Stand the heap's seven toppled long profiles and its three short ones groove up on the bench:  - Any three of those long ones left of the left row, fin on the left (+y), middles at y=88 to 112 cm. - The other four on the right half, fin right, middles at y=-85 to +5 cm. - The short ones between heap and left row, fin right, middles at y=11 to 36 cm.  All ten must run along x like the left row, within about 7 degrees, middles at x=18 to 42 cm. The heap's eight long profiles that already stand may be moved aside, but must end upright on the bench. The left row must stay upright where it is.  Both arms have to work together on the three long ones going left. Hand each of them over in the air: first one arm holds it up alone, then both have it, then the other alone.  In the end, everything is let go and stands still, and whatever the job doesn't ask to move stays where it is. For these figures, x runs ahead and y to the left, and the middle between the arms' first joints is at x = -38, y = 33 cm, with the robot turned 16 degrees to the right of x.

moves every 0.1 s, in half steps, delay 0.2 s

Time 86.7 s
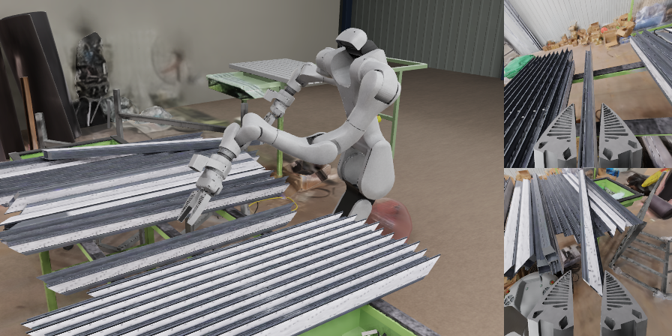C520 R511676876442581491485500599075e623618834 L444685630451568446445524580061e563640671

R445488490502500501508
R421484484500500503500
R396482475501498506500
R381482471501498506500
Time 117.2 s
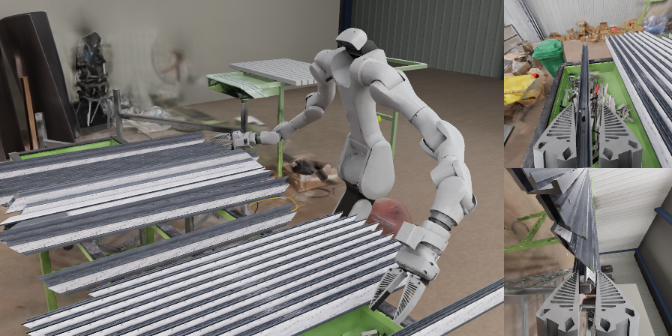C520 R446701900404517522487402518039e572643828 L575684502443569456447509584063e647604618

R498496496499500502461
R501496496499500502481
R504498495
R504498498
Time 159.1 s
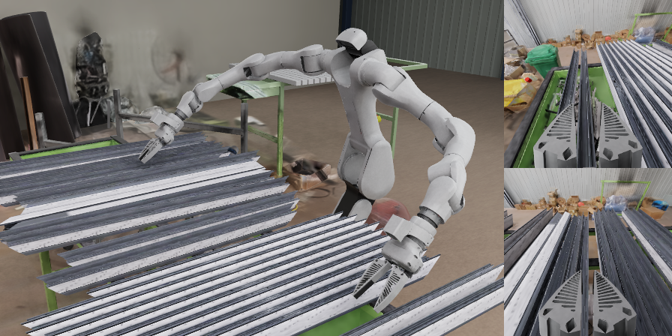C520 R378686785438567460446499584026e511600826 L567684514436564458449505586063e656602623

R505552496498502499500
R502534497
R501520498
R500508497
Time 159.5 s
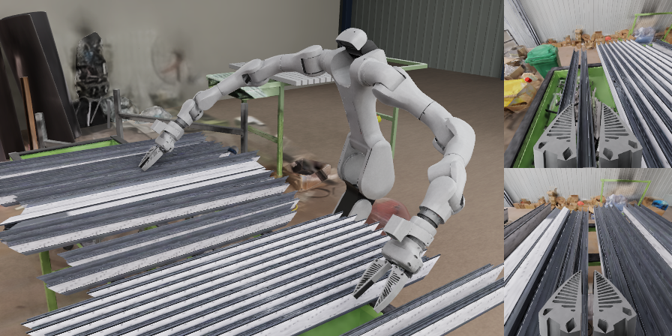C520 R379696785438567460446500584026e511604822 L567684514436564458449505586063e656602623

hold
R500500497497500500475
R500498500497500500475
R500500500500500500492
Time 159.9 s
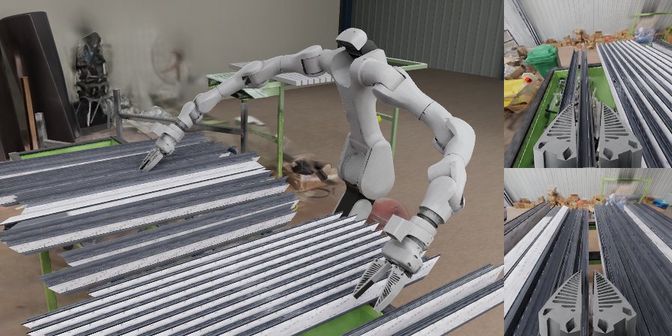C520 R379696785438567460446500584009e510606821 L567684514436564458449505586063e656602623

hold
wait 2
R502494501
R503486502
R514484511
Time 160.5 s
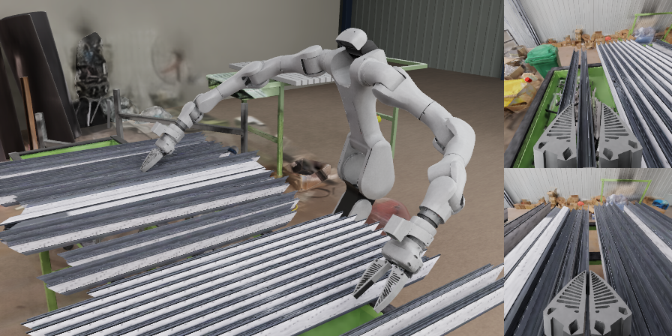C520 R379696785438567460446500584004e511605823 L567684514436564458449505586063e656602623

R524486518
R539492528
R547494534
R549496535
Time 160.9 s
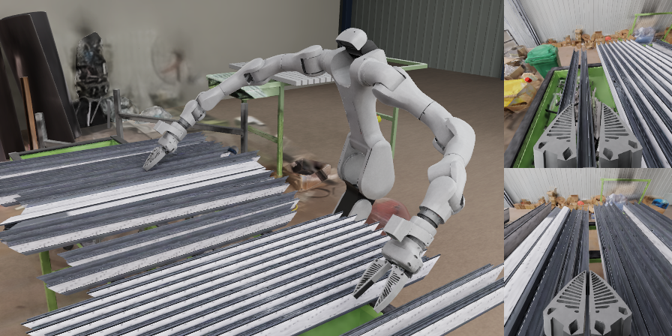C520 R385695788438567460446500584004e516602829 L567684514436564458449505586063e656602623

R544498534
R530500526e531500529
R519506517e521506516
R513514513500500500514
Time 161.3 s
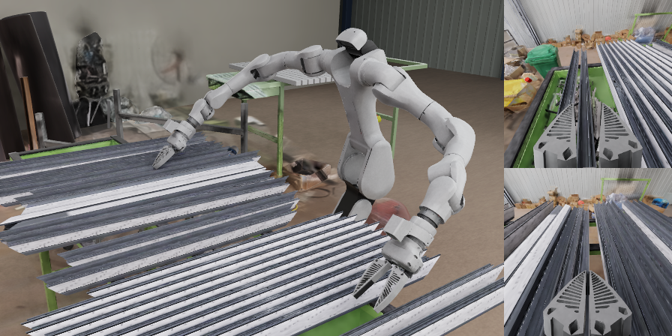C520 R392694793438567459446500584005e521600836 L567684514436564458449505586063e656602623

R508512509501500498514
R502502504500500500513
R503502502
R502502504
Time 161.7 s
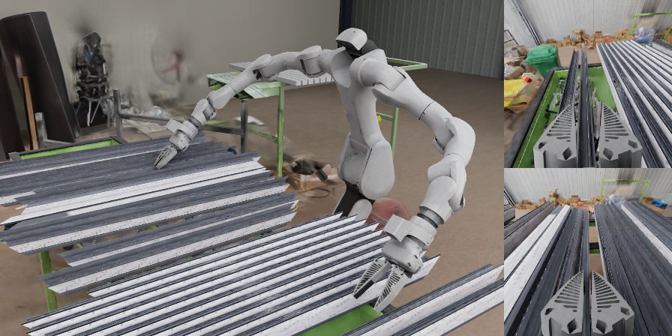C520 R393695794438567460446500584017e523601837 L567684514436564458449505586063e656602623

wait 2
R492502494
R483504489
R467504477
R454502467
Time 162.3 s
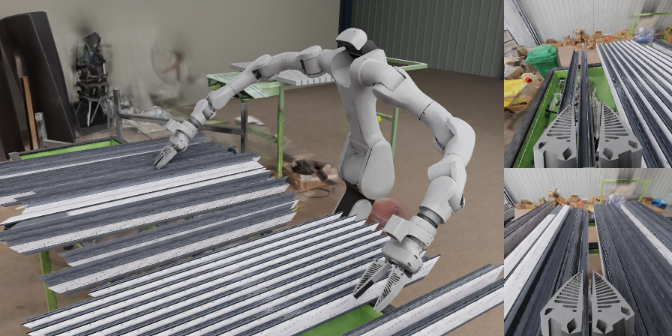C520 R392695794437567460446500584018e521602835 L567684514436564458449505586063e656602623

R448500460
R446500458
R457498467
R471500472
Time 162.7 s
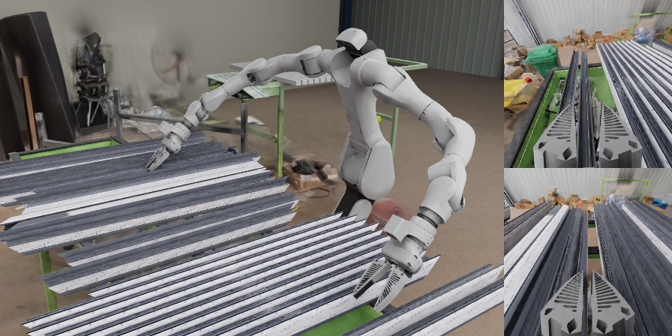C520 R381696788438567460446500584018e514605826 L567684514436564458449505586063e656602623

R485500483500500500483
R495500491500500500483
hold
hold
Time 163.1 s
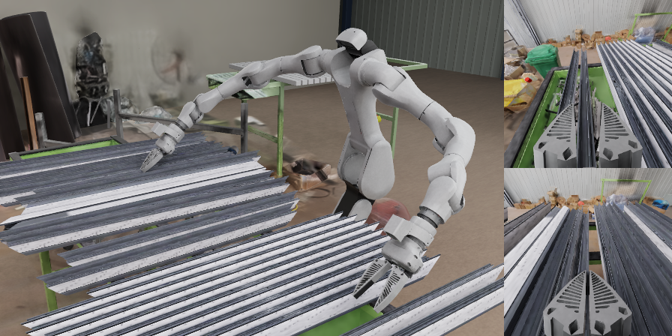C520 R379696785438567460446500584004e511606822 L567684514436564458449505586063e656602623

hold
R498488499
R498478499
R498456499
R493436499
R490416500
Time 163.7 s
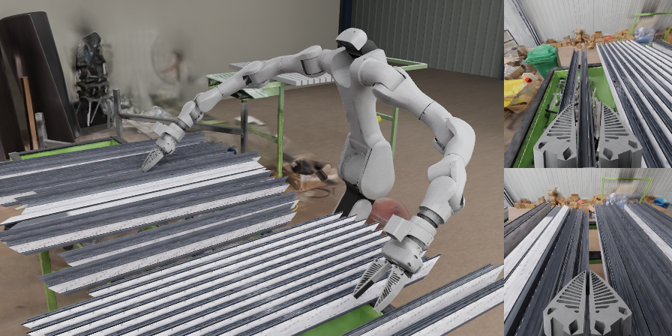C520 R380693785439568460446500584004e512603824 L567684514436564458449505586063e656602623

R490404500
R488406499e508472522
R488414499e505480516
R498452503
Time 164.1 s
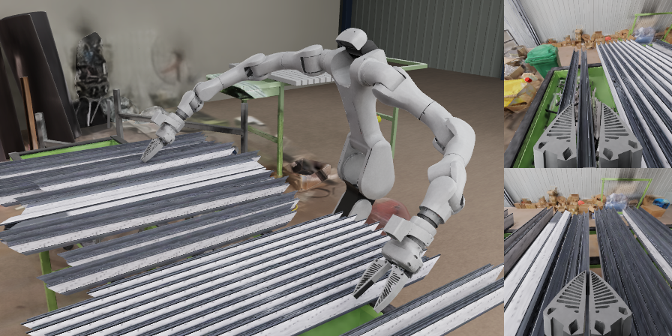C520 R379679784438567460446500584004e512598828 L567684514436564458449505586063e656602623

R501472508
R490466500
R490478500
R492486501
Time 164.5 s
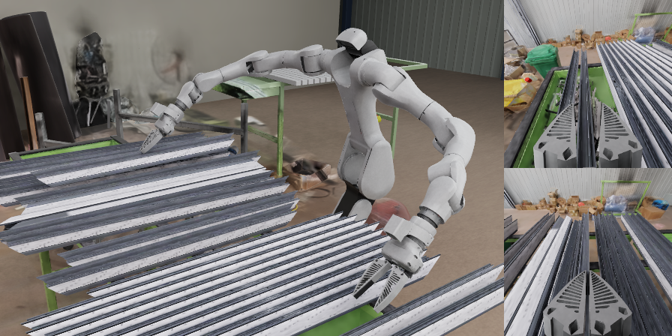C520 R380673785439568460446501584004e513596830 L567684514436564458449505586063e656602623

R492486501
R493486499
R493486499
R493490499
R496494499
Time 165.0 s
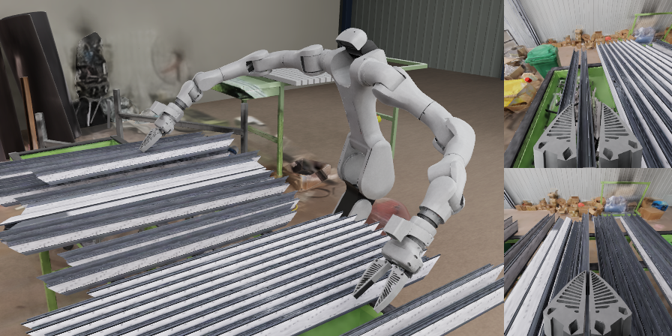C520 R379672785438568460446500584004e513596830 L567684514436564458449505586063e656602623

R498496499
R498496499
hold
hold
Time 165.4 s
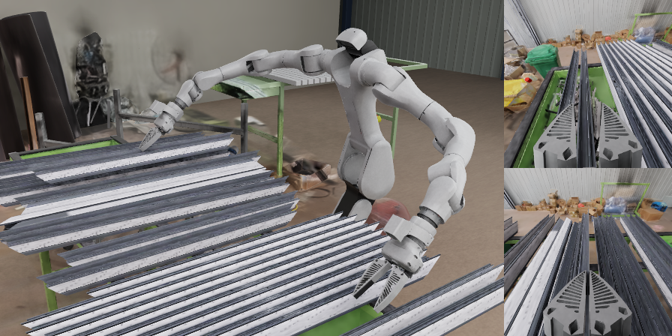C520 R379672785438567460446500584004e513595830 L567684514436564458449505586063e656602623

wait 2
R507500485
R515500471
R532500442
R546502424
R561504398
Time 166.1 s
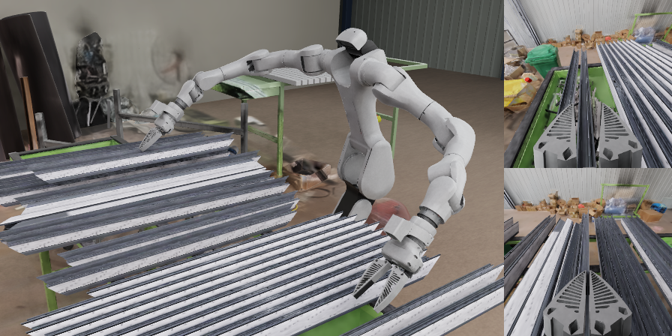C520 R381671780437567461446499584004e514595831 L567684514436564458449505586063e656602623

R569506384
R575508376
R577512377e501522493
R575512376e494530485
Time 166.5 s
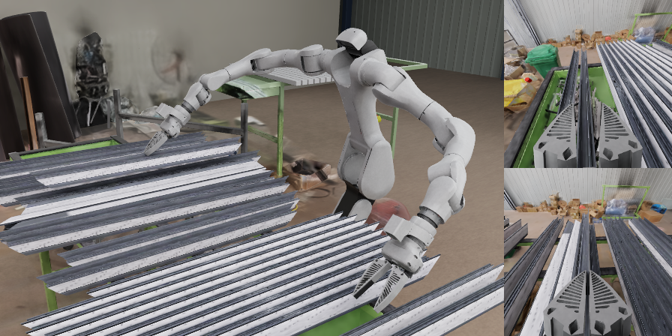C520 R392670758436566460447499585004e516595833 L567684514436564458449505586063e656602623

R588532376499496494496
R591536376501496493496
R576512372
R576506369
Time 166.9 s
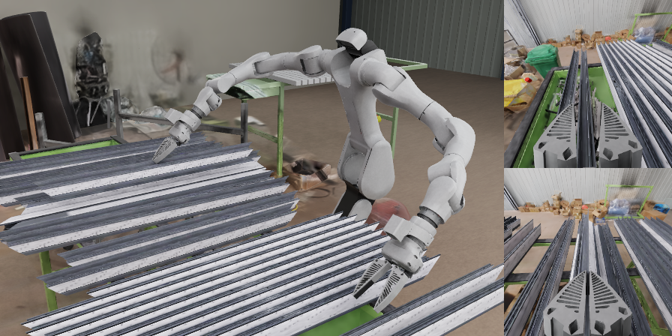C520 R405671735437567460446500584004e513599829 L567684514436564458449505586063e656602623

R577508367
R577508367498496499496e476550433
R579508369e480556424
R589526372501494496496
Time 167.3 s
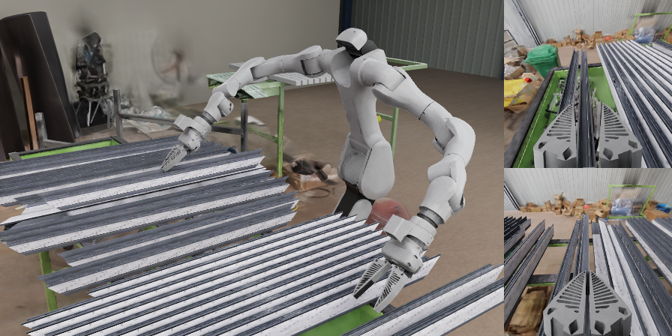C520 R416668711436565460447500585004e508605818 L567684514436564458449505586063e656602623

R590524370502494494496
R580512367
R580518370
R567550400e511548417
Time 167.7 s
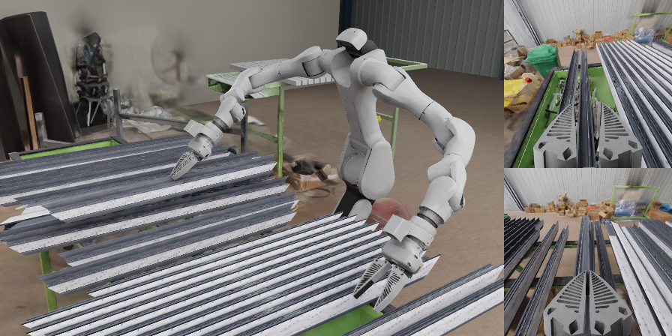C520 R430670687437566459446500584004e505613803 L567684514436564458449505586063e656602623

R551580431e524554443
R530592470
R521586489
R513570500
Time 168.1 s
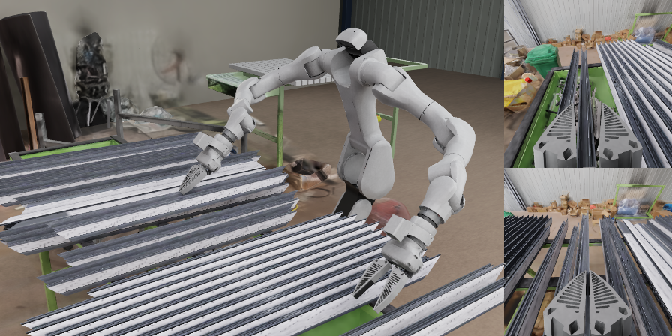C520 R438680672437566458445500583004e506620790 L567684514436564458449505586063e656602623

R512556501
R511546499
R513544500
R512540501
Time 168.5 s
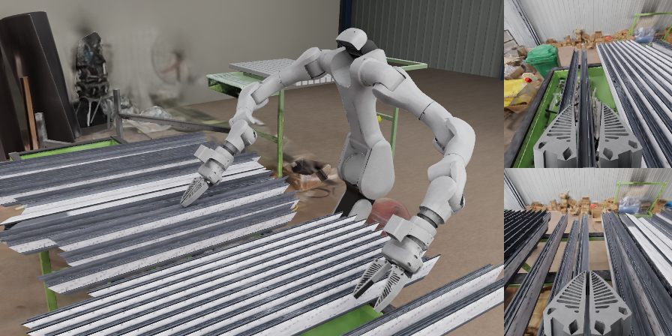C520 R438690672438566459445500584004e509624788 L567684514436564458449505586063e656602623

R512536501
R512526501
R513516500
R510512500
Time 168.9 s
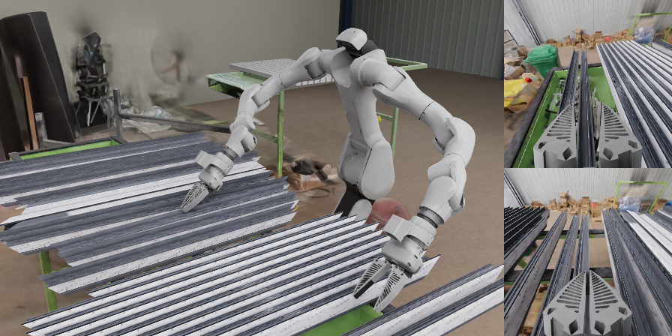C520 R438693672438566459445500584004e510625788 L567684514436564458449505586063e656602623

R510512500
R510512500
R510512500
R507508501
R504506501
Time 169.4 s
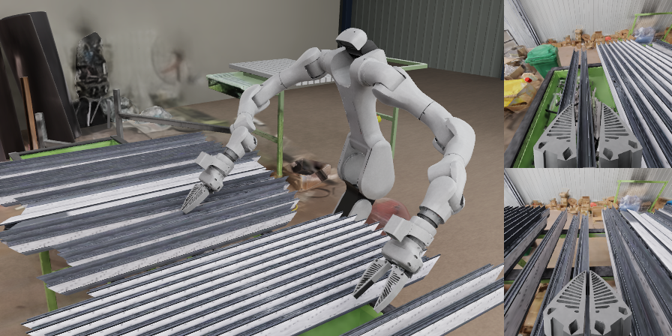C520 R439694672438567459445500583004e510626788 L567684514436564458449505586063e656602623

R503504500
R503504500
hold
hold
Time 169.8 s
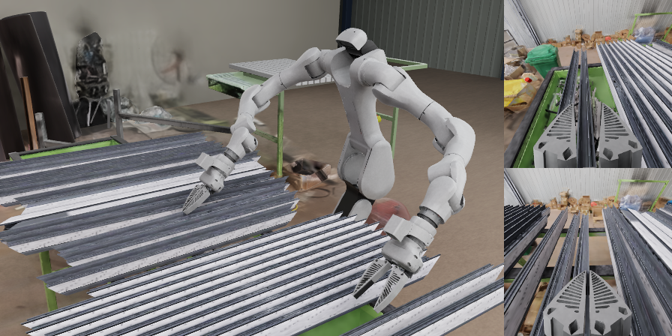C520 R439695672438567459445500583005e510626788 L567684514436564458449505586063e656602623

hold
hold
R500500500500500500518
R500500500500500500518
R500500500500500500515
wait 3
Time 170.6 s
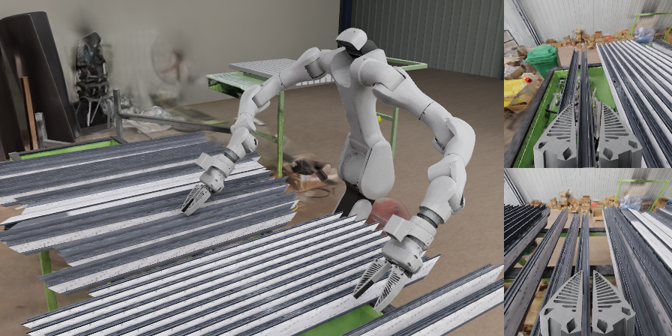C520 R439695672438567459444500583021e510626788 L567684514436564458449505586063e656602623

hold
R503486502
R506472505
R508456509
R505442509
R494458521499500502506
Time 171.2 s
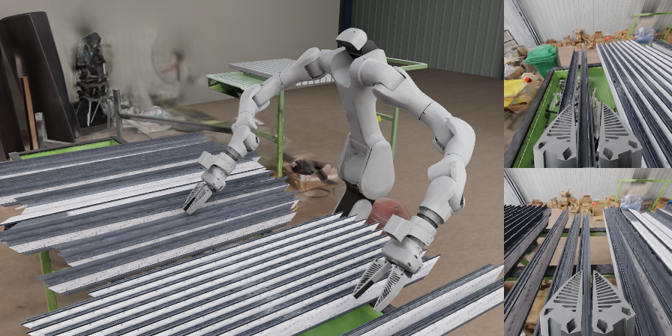C520 R442690673439567458444500583021e510625790 L567684514436564458449505586063e656602623

R483476532499502502506
R468486558
R461486576
R448484604500504500500
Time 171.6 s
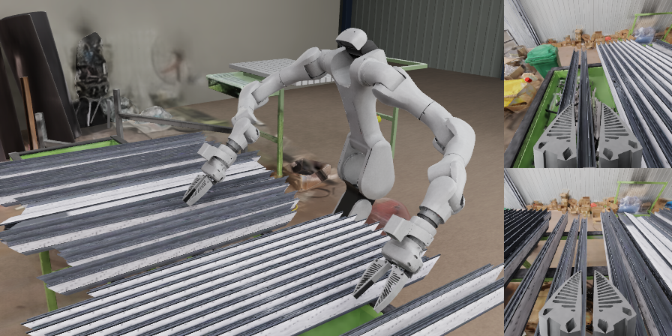C520 R440686678438566458445501583026e509622797 L567684514436564458449505586063e656602623

R438482619500506500500
R434484628501506498500e521476584
R435486630e526478581
R446504632502504497500
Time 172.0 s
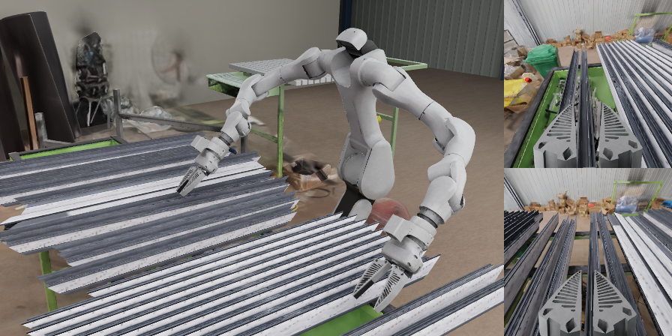C520 R427682701437566459446502584026e512617813 L567684514436564458449505586063e656602623

R443504633
R436496632
R433496633503504500500
R433496633
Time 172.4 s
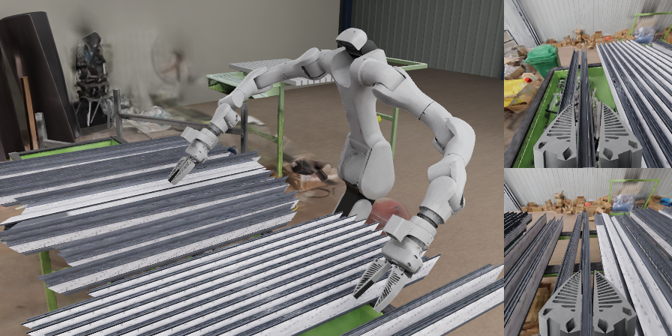C520 R417683725438568459447503585026e516611826 L567684514436564458449505586063e656602623

R430494630e523484533
R430494630504502501500e517490523
R444520631506502495500
R444518628504500495500
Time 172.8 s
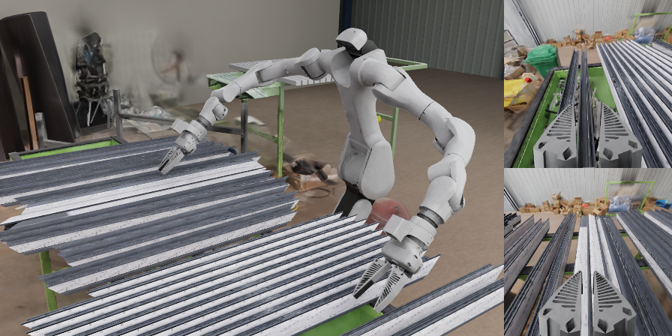C520 R404682748438568460447502585026e520607832 L567684514436564458449505586063e656602623

R432504627504500498500
R438502614
R448504594
R463502565501500498500e491514485
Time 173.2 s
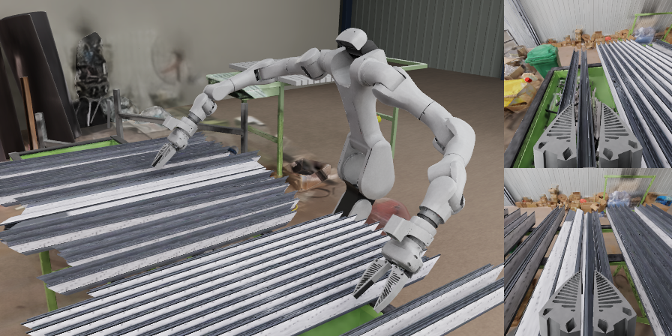C520 R394685771440570462446501584026e520606833 L567684514436564458449505586063e656602623

R471498544e491514483
R494512521
R501510508
hold
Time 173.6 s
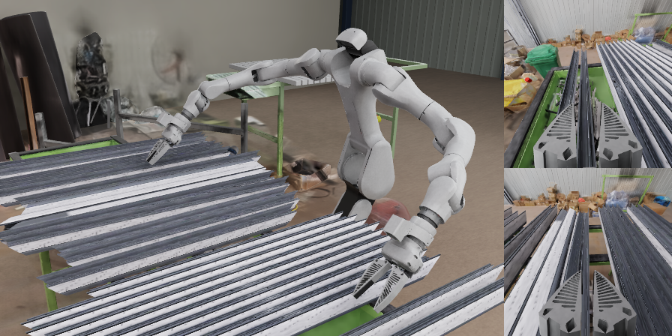C520 R389685779440571462446500584026e519607831 L567684514436564458449505586063e656602623

hold
hold
R502524501
R502548501
R503556500
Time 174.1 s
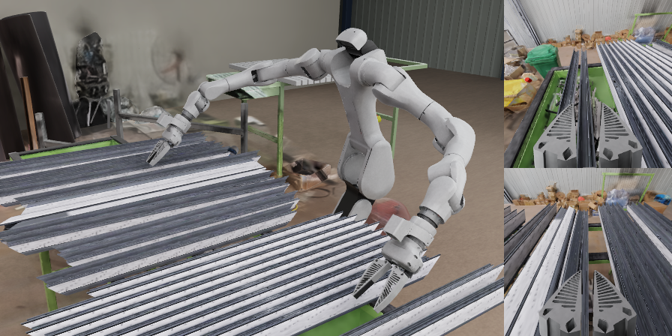C520 R389688779440571462447500584026e519609830 L567684514436564458449505586063e656602623

R506550499
R504532498
R504522498
R503512500
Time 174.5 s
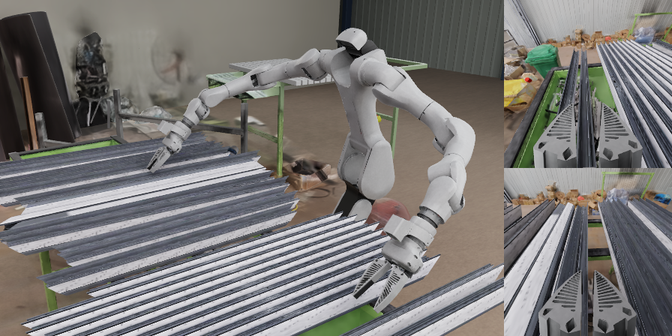C520 R389695779440571462447500585026e519611828 L567684514436564458449505586063e656602623

R503506500
R502504501500498500474
R502504501500498500474
R502502501502500501492
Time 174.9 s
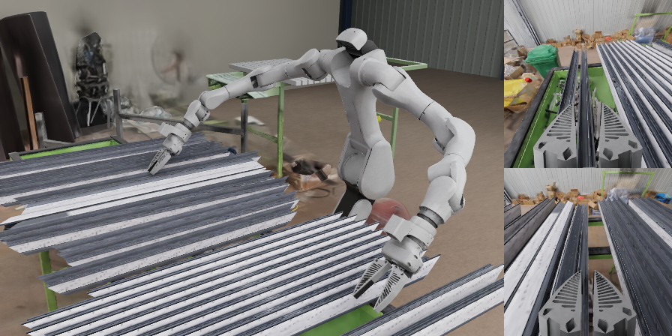C520 R389696779441571461446501584009e519612828 L567684514436564458449505586063e656602623

hold
hold
hold
R498492506
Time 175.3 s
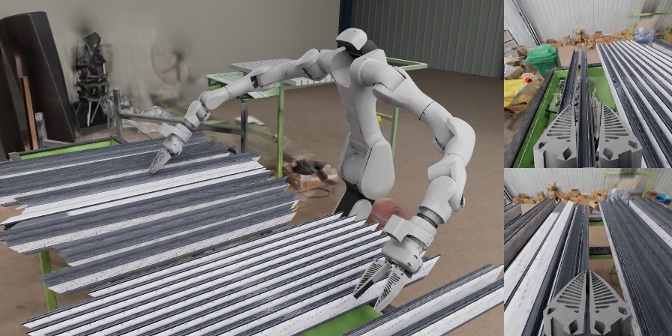C520 R389696779440571462446500584004e519612828 L567684514436564458449505586063e656602623

R494480511
R482480529
R467482543
R463490542
R464494530
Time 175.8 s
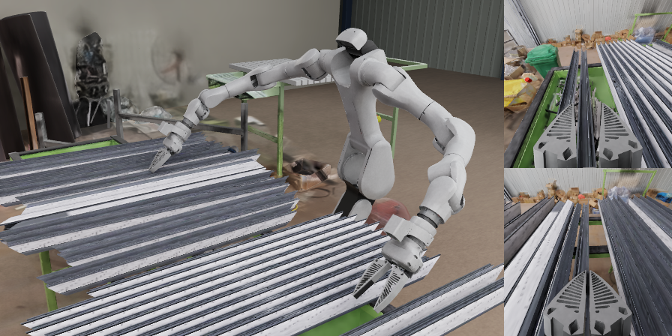C520 R388696785441572462446500584004e518612827 L567684514436564458449505586063e656602623

R477492513
R486490502
R492490497e499506494
R492490497
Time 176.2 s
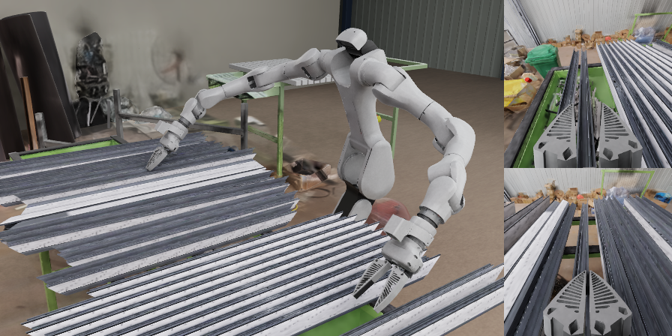C520 R384696789441571462446500584004e516613824 L567684514436564458449505586063e656602623

R498496496
hold
R495490496
R495492496
